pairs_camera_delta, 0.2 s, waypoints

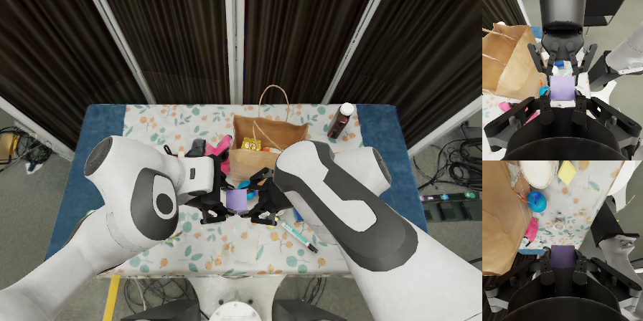R 10 104 678, -70 29 65, 2 92 -39, 46. L -28 97 658, 57 32 76, 1 92 -40, 45. Camera 883, -1 -39 -92

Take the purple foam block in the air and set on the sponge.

R: position x=+2 y=+1 z=+0 grip=-20 | L: position x=+1 y=+0 z=+0 grip=+25
